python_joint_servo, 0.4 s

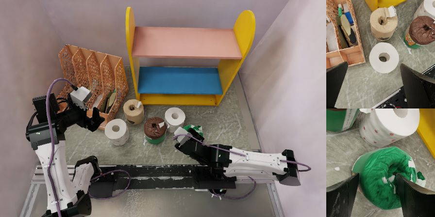R joints 77 39 25 -33 42 3, 150 -155 116, 77 35 -54, 61 -65 46, 63. L joints 16 45 69 -67 43 32, 191 257 296, 71 -48 -51, -56 -83 1, 90. Camera -175 -5 946, 52 -3 -86, -1 -100 3
right.servo_j([1.347, 0.679, 0.431, -0.569, 0.725, 0.044])
right.gripper.move(0.063)
left.servo_j([0.288, 0.786, 1.198, -1.168, 0.743, 0.557])
left.gripper.move(0.090)

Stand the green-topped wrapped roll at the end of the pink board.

right.servo_j([1.336, 0.667, 0.423, -0.566, 0.677, 0.024])
right.gripper.move(0.022)
